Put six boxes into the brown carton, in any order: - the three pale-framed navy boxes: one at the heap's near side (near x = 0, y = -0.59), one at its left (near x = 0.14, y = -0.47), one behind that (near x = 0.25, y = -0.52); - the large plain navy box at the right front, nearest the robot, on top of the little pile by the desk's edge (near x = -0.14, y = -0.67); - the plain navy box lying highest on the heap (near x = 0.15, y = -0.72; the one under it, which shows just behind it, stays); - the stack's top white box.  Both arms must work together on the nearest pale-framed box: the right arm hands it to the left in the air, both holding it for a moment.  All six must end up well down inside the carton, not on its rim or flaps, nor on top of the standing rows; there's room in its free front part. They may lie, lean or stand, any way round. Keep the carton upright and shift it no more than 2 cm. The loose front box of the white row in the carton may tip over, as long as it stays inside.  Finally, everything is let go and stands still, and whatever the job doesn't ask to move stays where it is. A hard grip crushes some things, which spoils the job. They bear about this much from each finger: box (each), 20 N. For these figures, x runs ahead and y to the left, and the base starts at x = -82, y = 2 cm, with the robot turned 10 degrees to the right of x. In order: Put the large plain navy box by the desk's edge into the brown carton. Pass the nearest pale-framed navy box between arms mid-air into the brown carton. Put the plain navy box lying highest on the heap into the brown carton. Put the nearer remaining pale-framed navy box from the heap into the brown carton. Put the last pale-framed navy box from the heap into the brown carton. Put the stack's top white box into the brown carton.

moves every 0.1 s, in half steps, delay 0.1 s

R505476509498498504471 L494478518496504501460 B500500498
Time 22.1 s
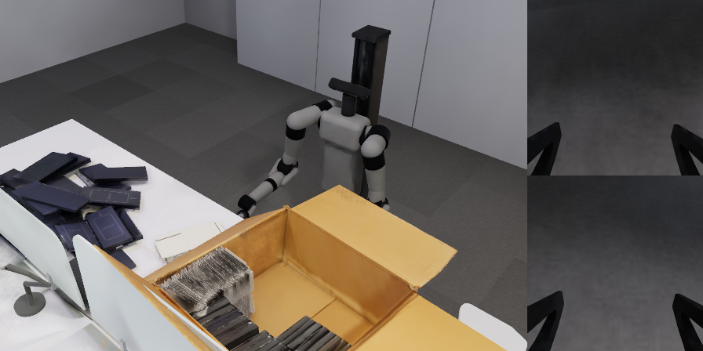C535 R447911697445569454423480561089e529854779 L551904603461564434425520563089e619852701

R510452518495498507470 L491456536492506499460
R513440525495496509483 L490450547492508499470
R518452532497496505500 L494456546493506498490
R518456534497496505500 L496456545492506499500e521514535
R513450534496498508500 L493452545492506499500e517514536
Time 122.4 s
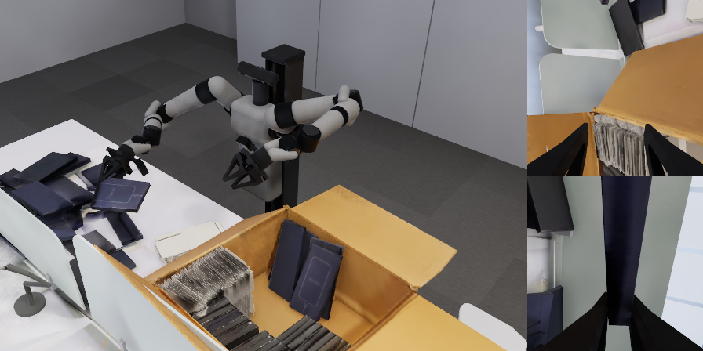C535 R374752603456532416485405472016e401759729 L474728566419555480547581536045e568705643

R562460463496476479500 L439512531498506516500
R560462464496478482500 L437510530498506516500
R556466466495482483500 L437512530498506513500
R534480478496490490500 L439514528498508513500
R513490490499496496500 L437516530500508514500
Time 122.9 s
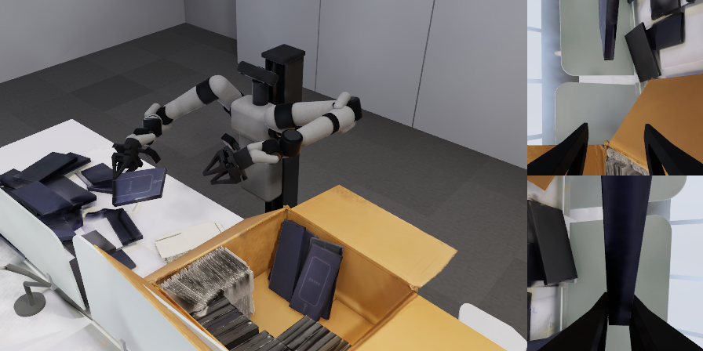C535 R388744595476535410475408471016e402759723 L458729574412545485539587531045e568709638

R500498497 L436516526498506516500
L434518524498508516500
R497498497 L433520520500508514500
L432522516501506513500
R499496499 L430522511500504511500
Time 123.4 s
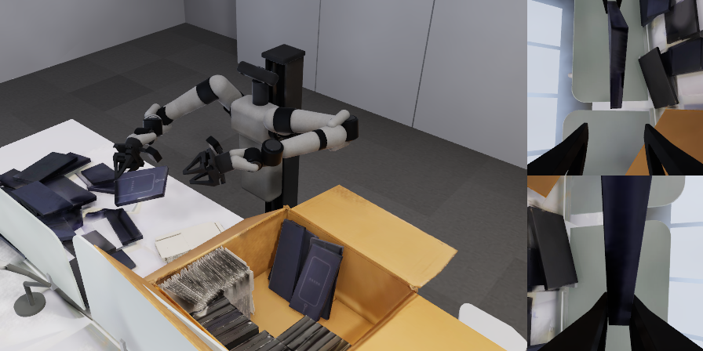C535 R389744594476536410474408470016e402759722 L442733580407534491531591528045e564720628

L436520506500504508500
L459516506
L466512502
L468514492
L466512496
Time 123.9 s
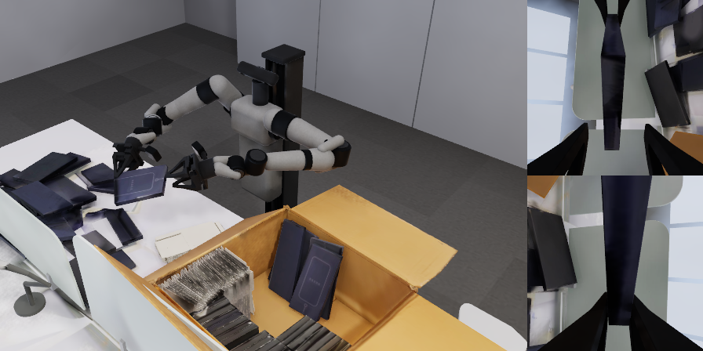C535 R389743594477535409474408471016e402759722 L430737582405530493527592527045e558735618

L475506499e479518490
L479508498
L483504497
L485504495
L486506497
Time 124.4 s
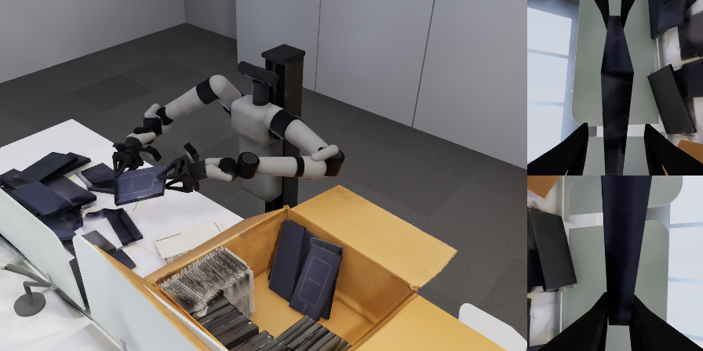C535 R389743594477535409474408471016e402759722 L424738582404529494526593527045e553741615

L485510495
L486510497
L490506496
L497506497
L499504496
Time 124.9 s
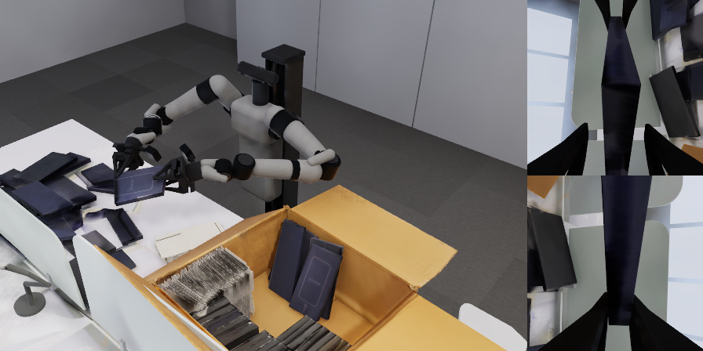C535 R389743594477535409474408471016e402759722 L421738581404529494526593527045e550744614

L500506497
L500506497
L500506497
L500504497
hold
hold
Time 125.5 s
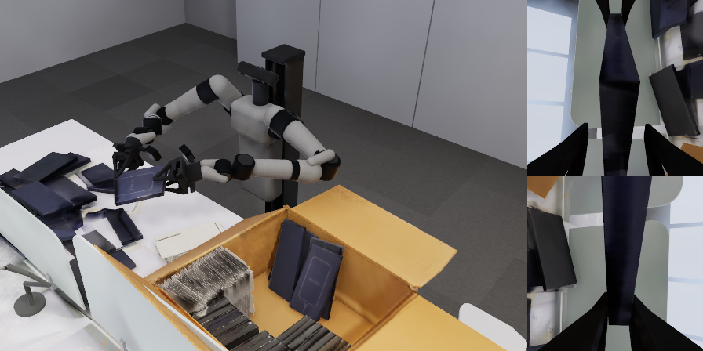C535 R389743594477535409474408471016e402759722 L421739581405529493526593527045e550744614

L500500500500500500495
L500500500499500501495
L500500500500500500492
L501500499500500500492
L500500500501500501492
L500500500500500500492
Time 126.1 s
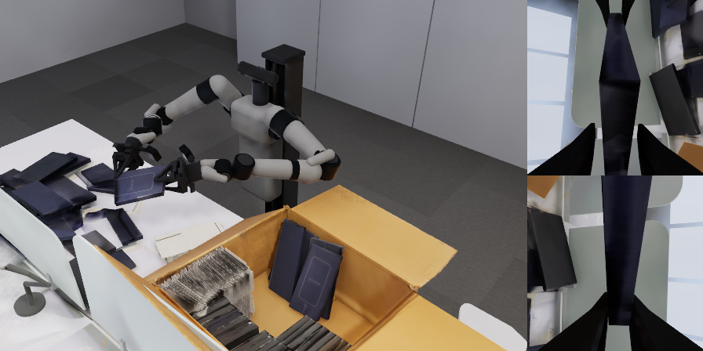C535 R389743594477535409474408471016e402759722 L421739581405529493526593527032e550744614

L500500500500500500492
L500500500500500500492
L500502500500500500492
L500500500500500500492
L500502500500500500493
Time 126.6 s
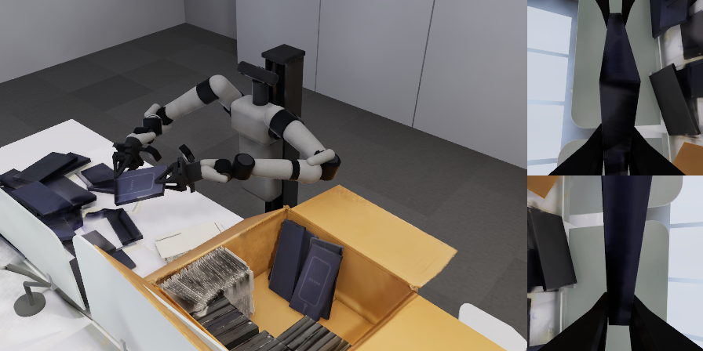C535 R389743594477535409474408471016e402759722 L421739581405529493526593527017e550744614

L500502500500500500495
R501504499500500500540
R500504500500500500540
R504502510500500500532
R505498520500500500512 L501502499
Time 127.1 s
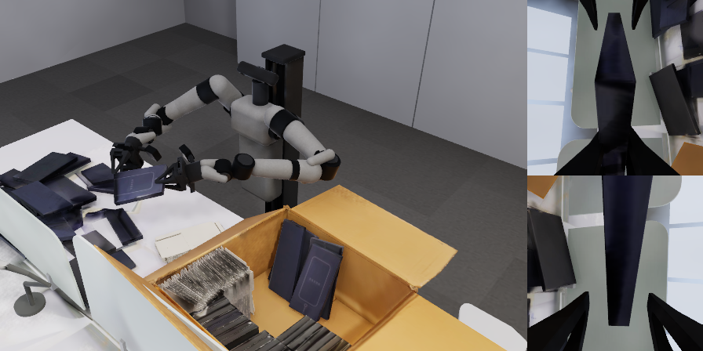C535 R389743594477535409474408471051e402759722 L421739581405529493526593527014e550743614

R513492534 L511496495
R512496544501502501500 L521490491
R526508542504498502500 L540486484
R535518536506498503500 L553476477
R543532525506496503500 L560476473
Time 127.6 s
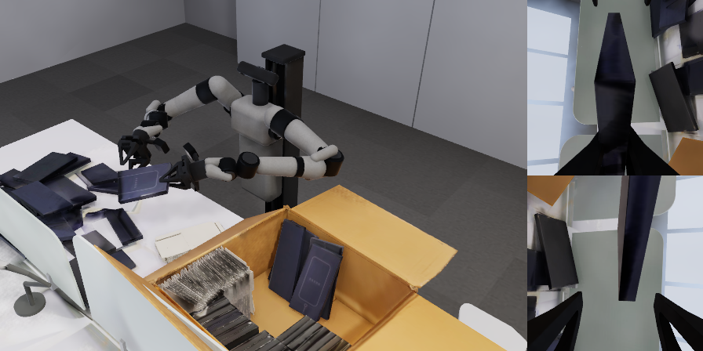C535 R396740602479535409477407470058e401758728 L426736579405529494527593527014e553739615

R551540518507496504500 L563478473
R555554514508494503500 L564474472
R551550515507494504500 L564470472
R548550515507496504500e501490518 L564470472
R548556515507496504500e501486516 L564472474
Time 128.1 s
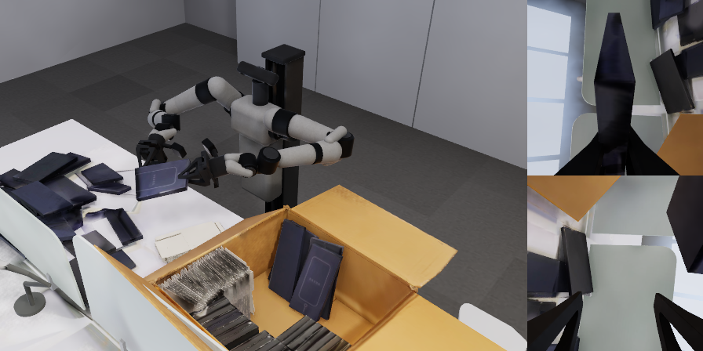C535 R409749605483539410481409464058e401759732 L441729573405530494527592527014e561728622

R545550515506494506500 L563472473
R544544514503494506500 L563472473
R545552512504494504500 L564474474
R545554512504494504500e501488504 L564474477
R542556512506496506500e501484501 L564472477499498496500
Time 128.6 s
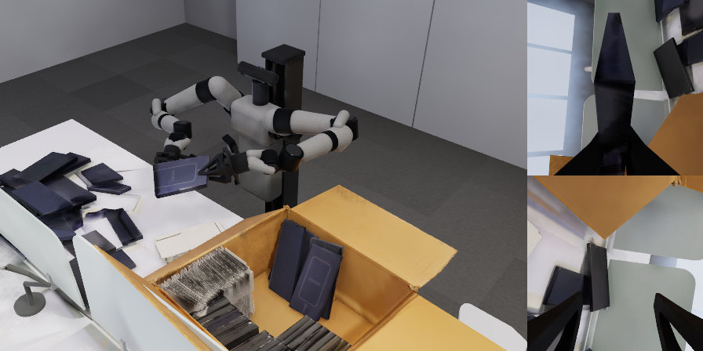C535 R422762608488543411487410458058e402758733 L457721567405529493526593527014e565718629

R538552511506496506500 L564470477500498494500
R537548506503494506500 L564472477502496490500
R539556506504494504500 L563476479503494486500
R540558504504494504500e505498485 L564476480505494482500
R537560501504496504500e505496482 L565476479505494482500
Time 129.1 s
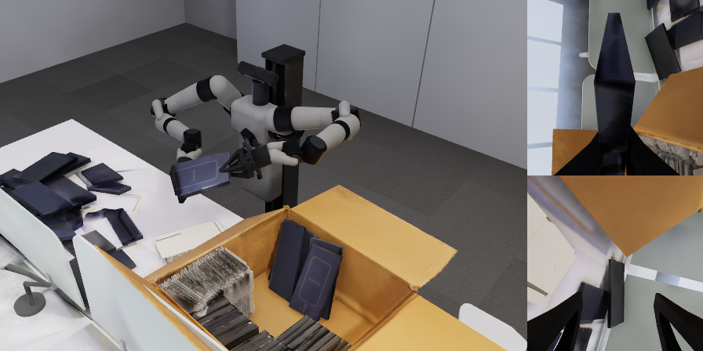C535 R433777610492548412494412453058e403758733 L473715561408538490533589531014e566713633

R530558496503498503500 L567480477505492482500
R528556492500498503500 L565478479505492482500
R524562488 L565478479505492482500
R523570486 L567484477505492482500
R514544492e506514480 L567496474506492480500
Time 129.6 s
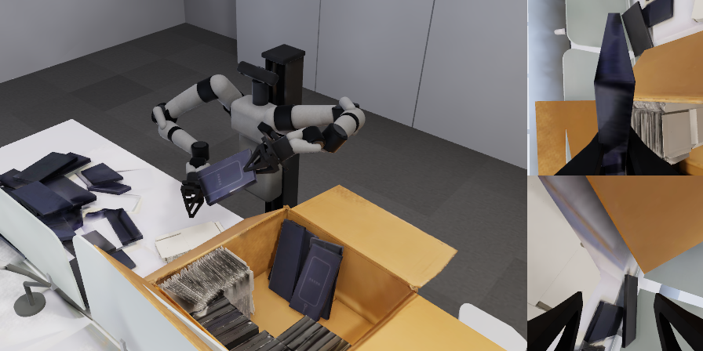C535 R440791608493549413498413451058e404760728 L490711555417554487546580538014e567711635

R507516499e502498490 L564498474506492480500
R499496499 L563508476507492482500
R496498498 L561524474509492480500
L559536474509492480500
L554542476508492479500
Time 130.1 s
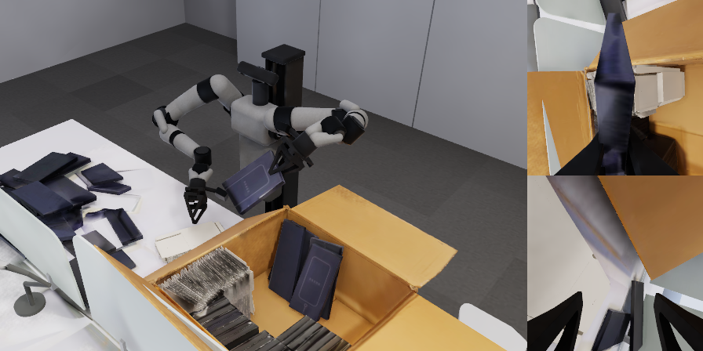C535 R442795608493550413497413450058e405762725 L507710549429568484557569545014e566713633

L549554478508490479500
L540558481506492480500
L534564484505492479500
L530570485506492477500
Re499488496 L523574489506492477500
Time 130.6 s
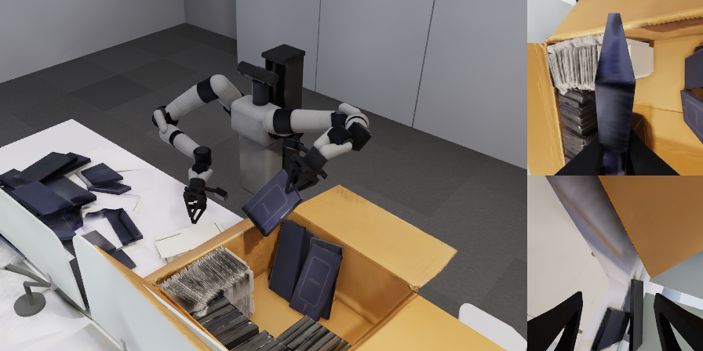C535 R441795608493549413497413451058e405762725 L518723544443581484564556553014e565714631

Re499486496 L513572490506492480500e493486507
R504504502 L510574493506492480500e493484507
R504506502 L510578493506490477500
R503506503 L503572494505492479500
R501504501 L503572494505492479500
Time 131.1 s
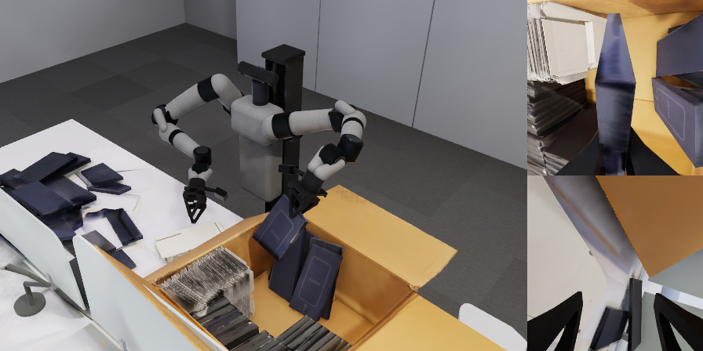C535 R441795608492549413497413451058e405760725 L521741542460591485569540561014e564712632

L499576496508492479500
L496578498508492479500
L494578497506492480500
L492572497505492482500
L492570497503494486500
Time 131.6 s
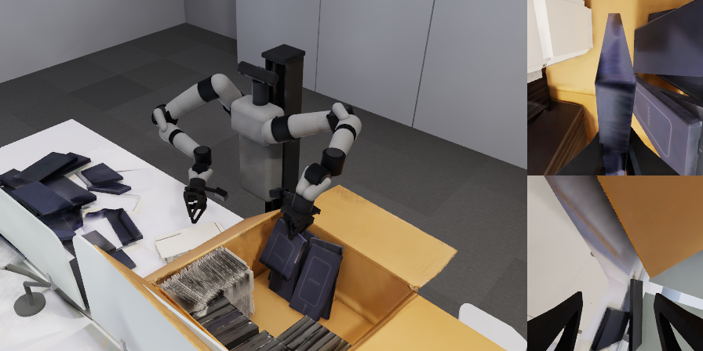C535 R441795608493549413497413451058e405760725 L520760542479597489569523568014e563713630

Re499488499 L493574498503496489500
Re499488496 L496548498500498494500
L493538498
L492540497
L492542500
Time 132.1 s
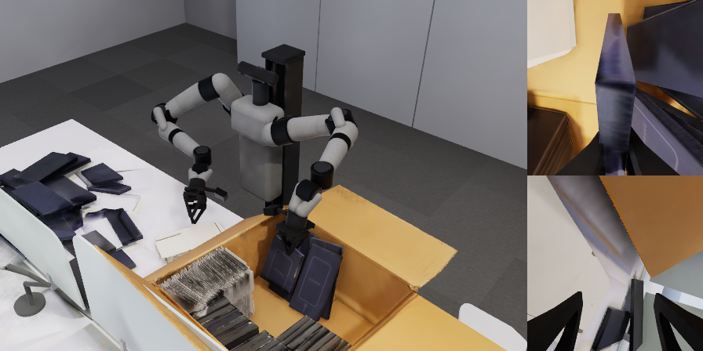C535 R441795608493549413497413451058e404759724 L519773541485598489569518570014e562715628

L494532500
L494526500
L496526498
L494524500
L496524501
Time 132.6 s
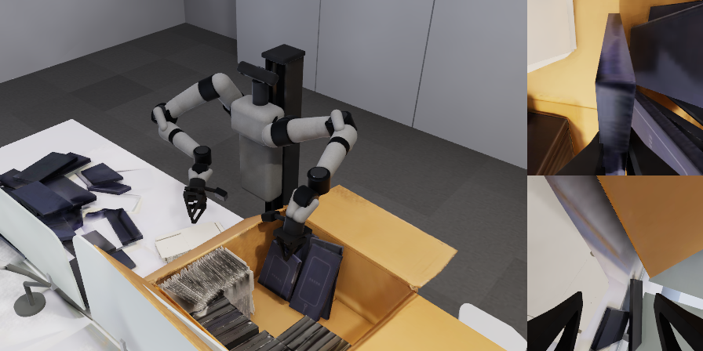C535 R441795608493549413497413451058e404758724 L518778541485598488569519570014e562716627

L496522498
L496522498
Re500488497 L494524500
Re500488497 L496518501
L497510500
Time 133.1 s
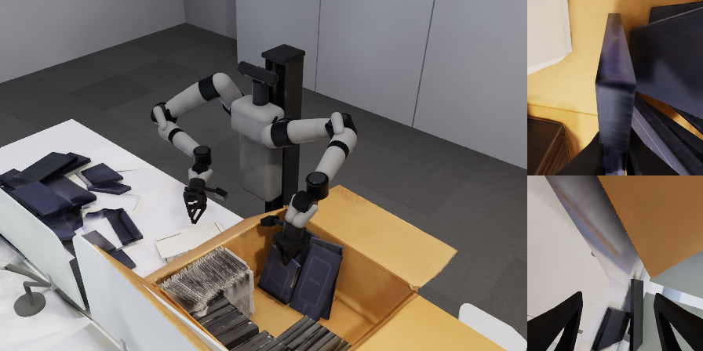C535 R441795608493549413497413451058e404757724 L517782541485598489569518570014e562718627

L499504499
L499504499
L499506499
L500506500
L499504499
hold
L500504500
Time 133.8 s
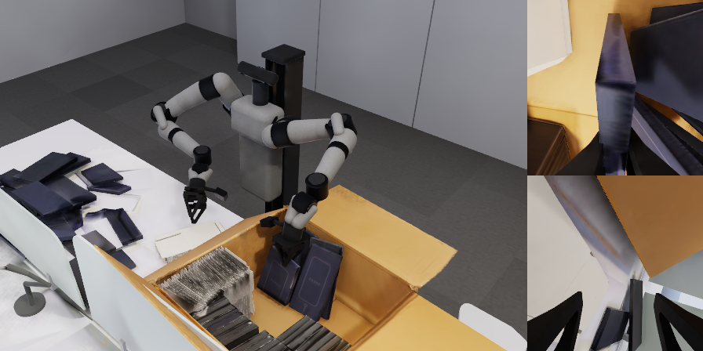C535 R441795608493549413497413451058e404757723 L517783541485598489569518570014e562718626

hold
R500504500
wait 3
R500516483 L500502500501500499517
R499528465 L500502500501500499517
R502532453 L501500501501500499512
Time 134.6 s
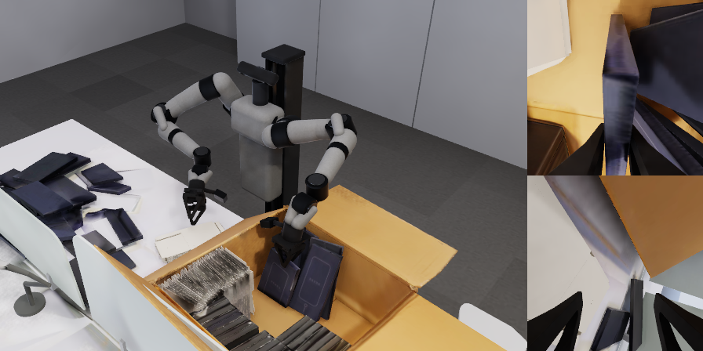C535 R440797606491549413497413451058e405758722 L517784541485598489569518570023e562718626

R507532452 L503496503
R507526458 L507480502
R504520466 L510466502
R503514486 L510444502499500501500
R499508499 L503430503498502504500
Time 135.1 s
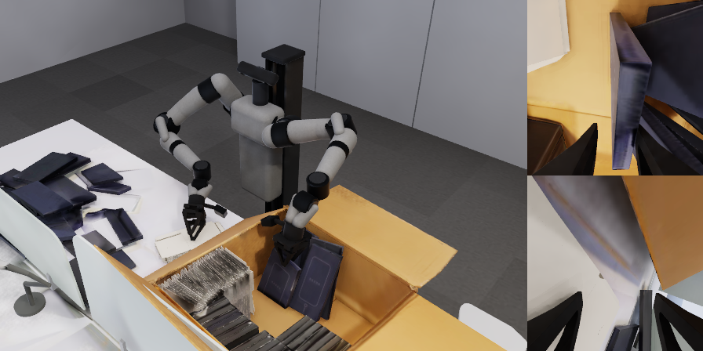C535 R441806597492551414497414449058e408763715 L518780541486598490569518570030e562718627

R493502510 L491426505497504508500
R491502517 L481432507497506511500
R487502521 L472432508495508515500
R490502521 L472432508495508515500
R491502520 L467432509495508515500
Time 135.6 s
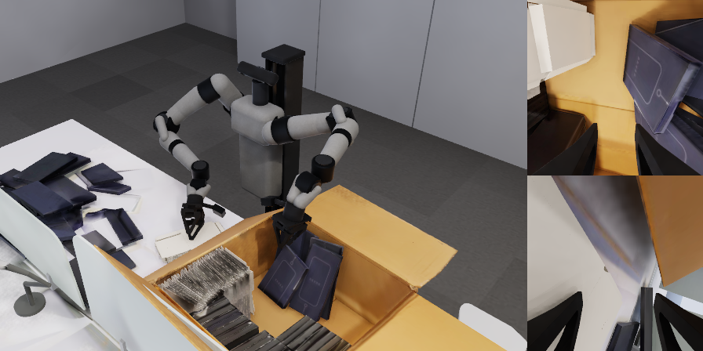C535 R439806600492549413497413451058e407764717 L514764542476596487569526567030e563713630

R492502521 L467432509495508515500
R492504521 L464432509495508518500
R492506524 L466434511495508518500
R497508517 L466434511495508518500
R503506509 L467434509495508515500
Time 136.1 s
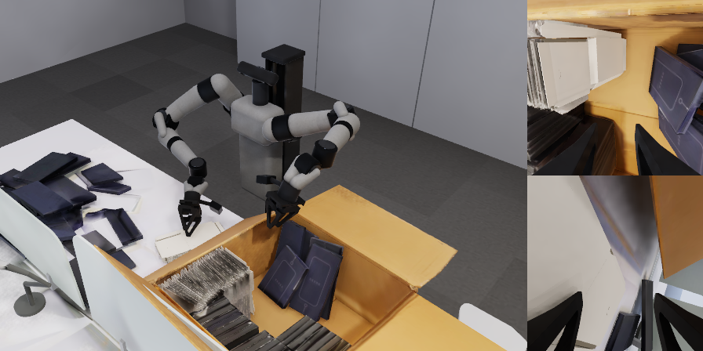C535 R436806604491549413497413451058e406762721 L506748544462591485568539562030e564712631

R506502503 L479460507497506508500
R506502503 L481468507498506510500
R506502503 L481466507500506511500
R506502503 L481464507498506510500
R503502503 L487478507498504507500
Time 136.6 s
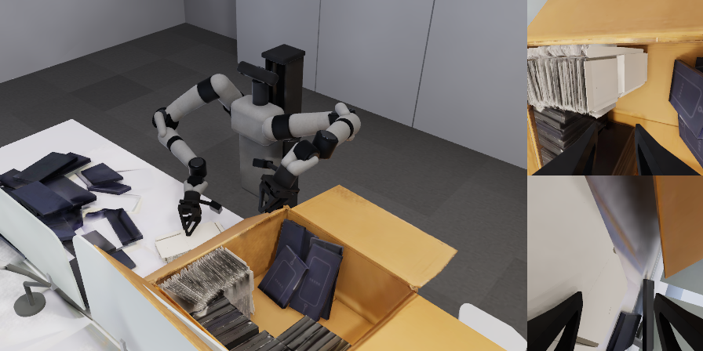C535 R436806604492549413497413451058e405762722 L500736545452586484566548557030e564713630

L491484505
L490480504500502506500
L489478505498504507500
L491484503
L491486503498502504500
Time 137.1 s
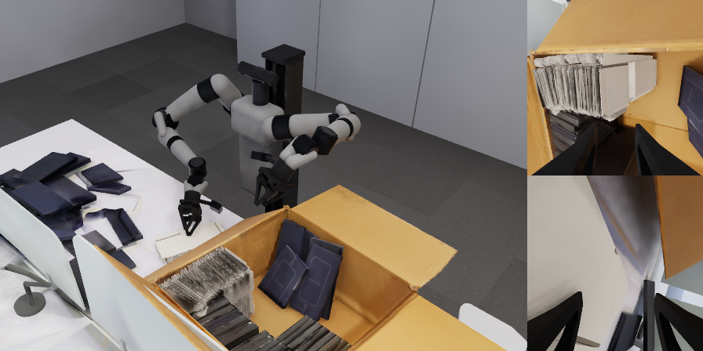C535 R436806605492549413497413451058e405762722 L497731546448584483565552555030e564714630

L494488503
L494488503501502504500
L493488504
L497494503
L500504503e497494503
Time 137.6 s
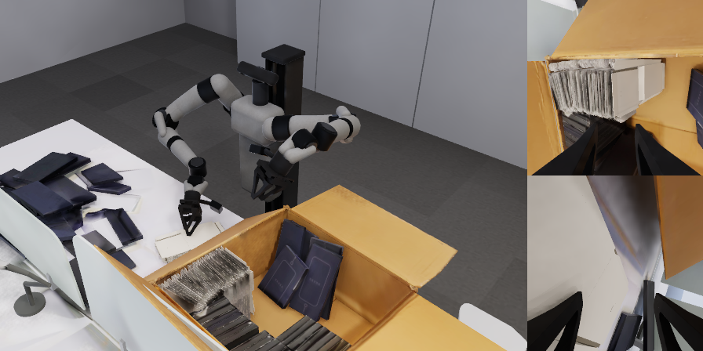C535 R436806605492549413497413451058e405762722 L496726546445582483564555553030e564715629

L501506501e498494504
hold
hold
hold
hold
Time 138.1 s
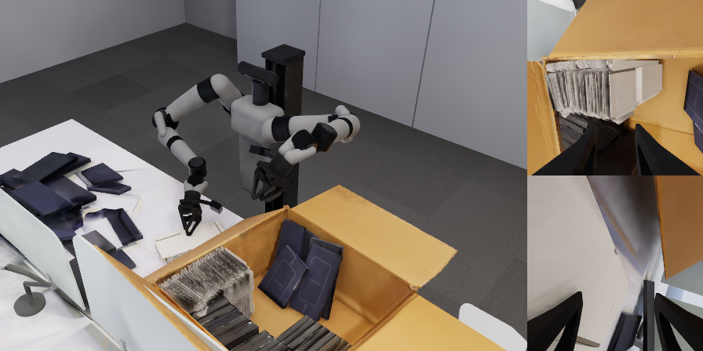C535 R436806605492549413497413451058e405762723 L496727546445582484564554554030e563715629

R497504506
R494504511
R493504513
R493504513
R494506514
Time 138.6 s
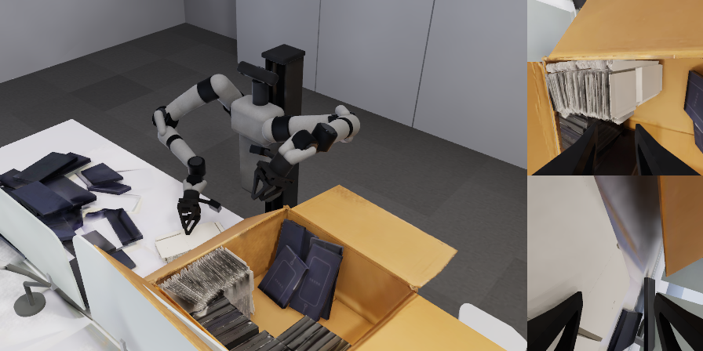C535 R435806606492549413497413451058e405762724 L496727546445582484565554554030e563715629

R495506515
R497508511
R500506506
R501504501
R501504501
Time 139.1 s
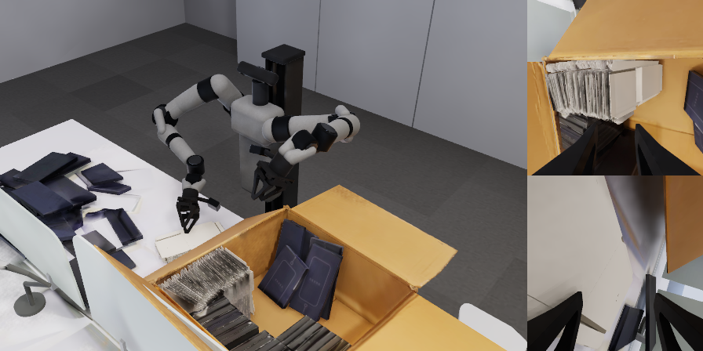C535 R434806608492549413497413451058e405761727 L496727546445582484565554554030e563715629

R503504500
R501504501
R501504501
hold
R498504507
R494504511
R491504514
R491504514
R494504514
R494506514
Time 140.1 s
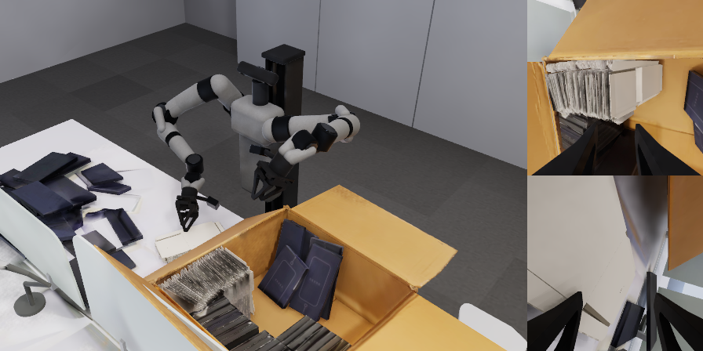C535 R433807611492549413497413451058e404760729 L496727546445582484565554554030e563715629

R496504510
R498504504
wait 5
R498504504
R496506510
R497506508
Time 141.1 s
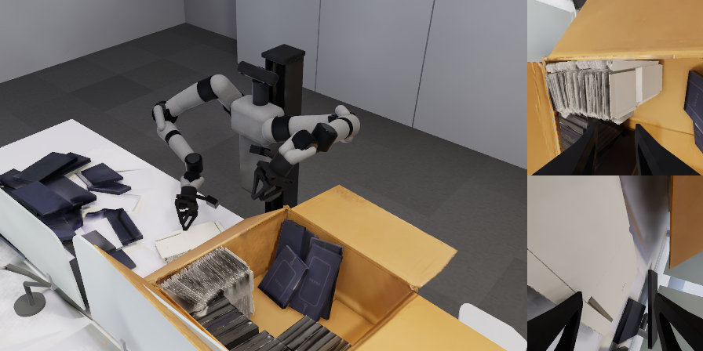C535 R432807613492548413497413452058e404759731 L496727546445582484565554554030e563715629

R497506506
R497506503
R499506501
R499506501
R499506501
R499506501
R499504501
R499504501
R499504501
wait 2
R498486507500496500500
R498470513
R492468524494484500500
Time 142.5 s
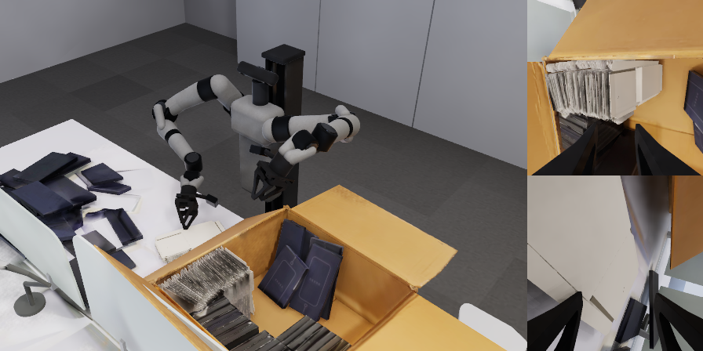C535 R432807615494549413497413451058e404758733 L496727546445582484565554554030e563715629

R489468532487472501500
R472480543484470501500
R465482542483470500500
R471490522489482503500
R473494518490486504500
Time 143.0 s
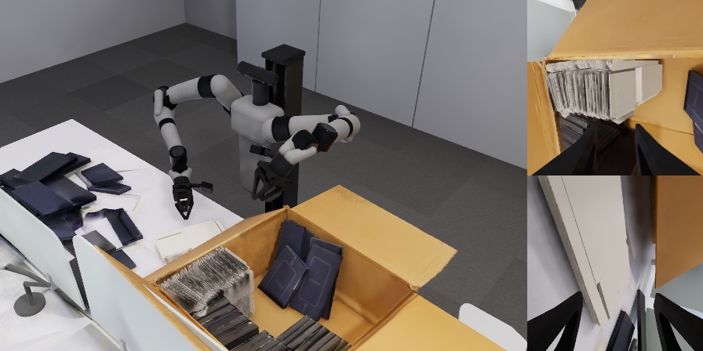C535 R431804625517542411506409458058e404750745 L496727546445582484564554554030e563715629

R485490517487478501500
R478492521489478503500
R474494511493490504500
R486492505493492501500
R489492505493488501500
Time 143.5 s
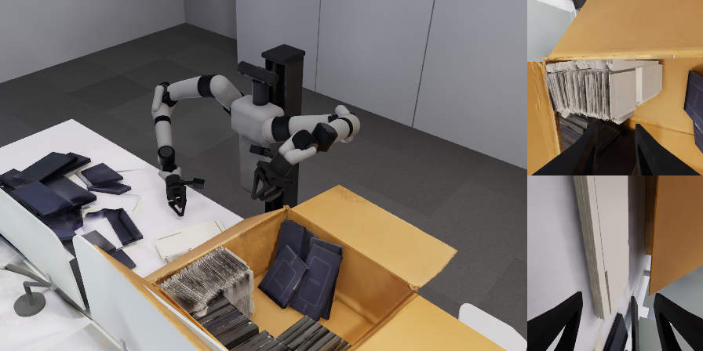C535 R429804630531537412510407465058e404748749 L496727546445582484565554554030e563715629

R483496508493488504500
R484496507493490504500e498518510
R487496507491490503500e500522511
R491500511493490501500
R494498506494492500500
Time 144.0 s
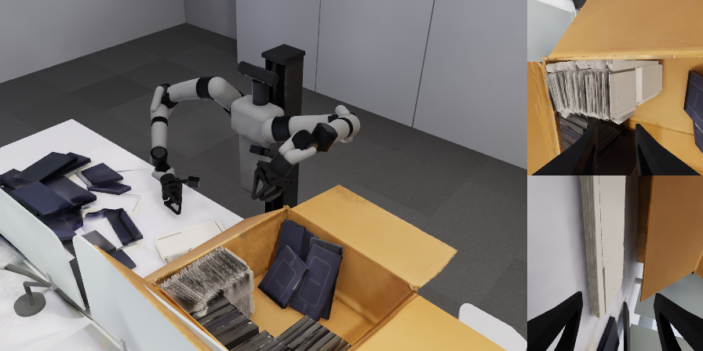C535 R427803633539532414513405471058e404750750 L496727546445582484565554554030e563715629

R490498498
R492492494
R494490494
R496490493
R496490493
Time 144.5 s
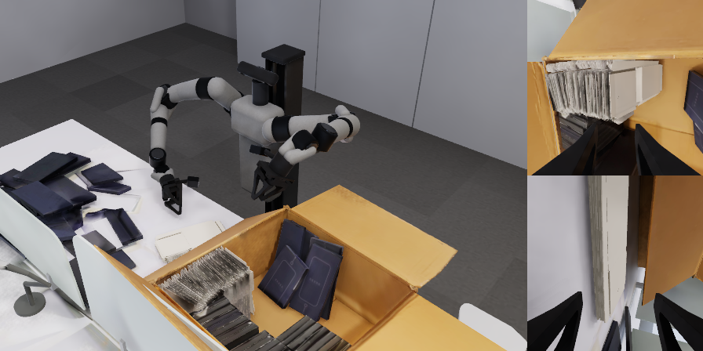C535 R426804634541532415513405471058e404751750 L496727546445582484565554554030e563715629

R497494494
R499498496
R499498499
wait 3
R516490479507514502500
R532478461511528503500
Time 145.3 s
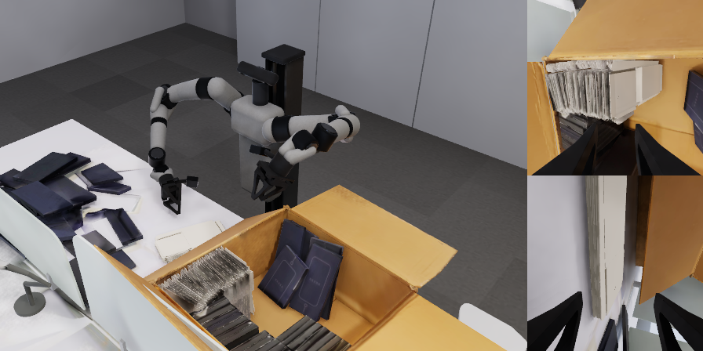C535 R425803633539532414514405471058e404750750 L496727546445582484565554554030e563715629

R546466456513532502500
R548474460514530500500
R545472457514532500500
R546468459514530500500
R537482475507516499500
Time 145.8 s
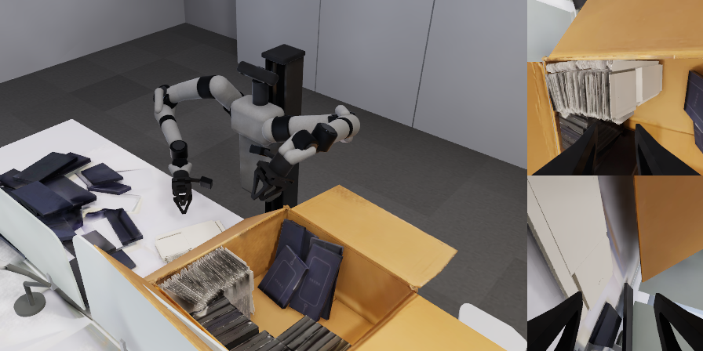C535 R433795622511542410507409459058e404750746 L496727546445582484565554554030e563715629

R530492474507512499500
R522508474510516499500
R530500468508514500500e499506438
R526506475506510500500e501500446
R515510481506508500500
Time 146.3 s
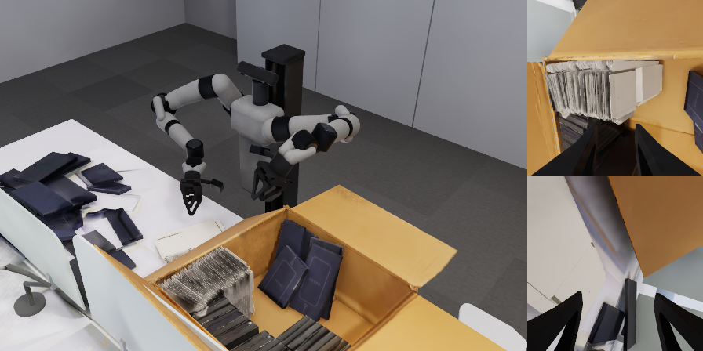C535 R439792615499546411501411454058e403753735 L496727546445582484565554554030e563715629

R509514486506506500500
R510518490506504500500
R507518490504504499500
R507518490506506500500
R507516490506506500500e505500473
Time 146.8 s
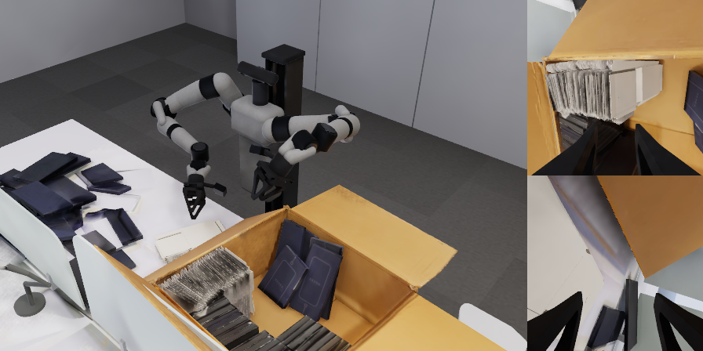C535 R441793610495547412499412453058e404754728 L496727546445582484565554554030e563715629

R510514493
R504510499
R500508503
R498510504
R498510504
R498510504
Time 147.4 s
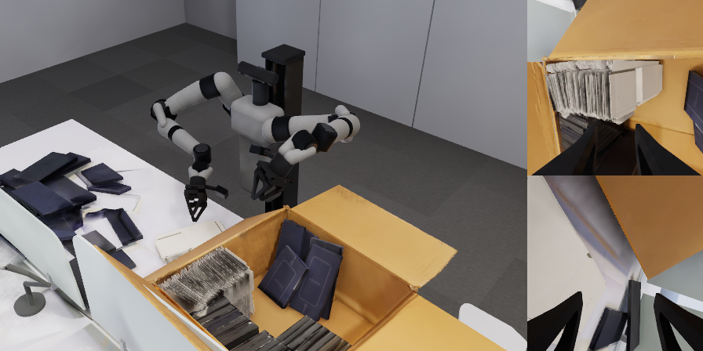C535 R442794609494549413498413451058e404754724 L496727546445582484565554554030e563715629

R500508503
R501506501
R501504501
hold
hold
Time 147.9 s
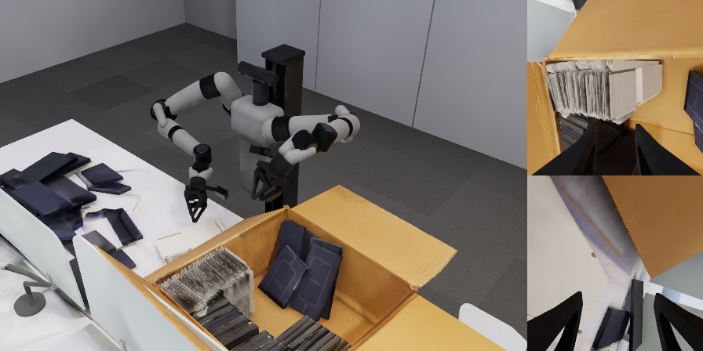C535 R442795609493550413498413451058e404755724 L496727546445582484565554554030e563715629

hold
R499516479
R499530459
R501536446
R510534446
R505524456
R505522470
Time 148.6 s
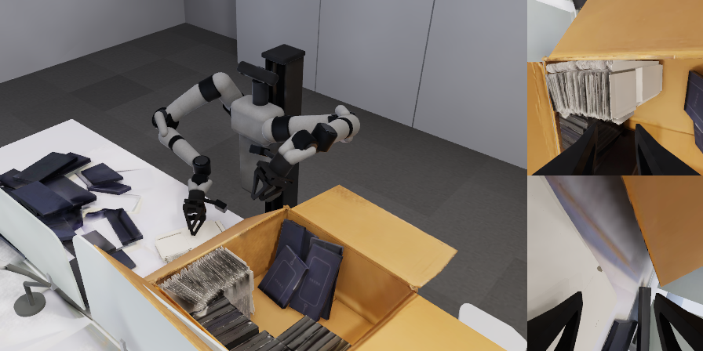C535 R441804601492551414498414449058e406760717 L496727546445582484565554554030e563715629

R503518486
R499514496
R497506506
R493508515
R490506521
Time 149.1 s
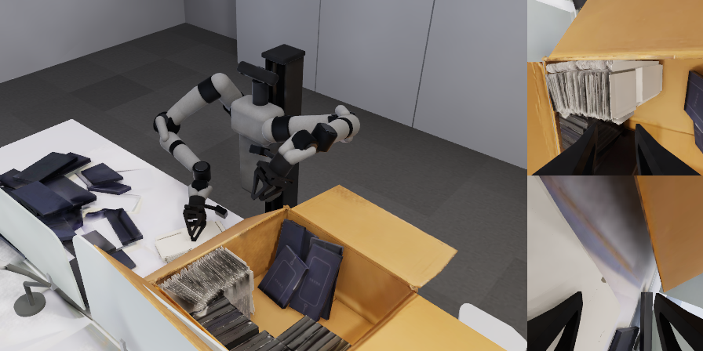C535 R441807598493550414498413450058e407763715 L496727546445582484565554554030e563715629

R487506524
R488504522
R494504520
R497506517
R498506516
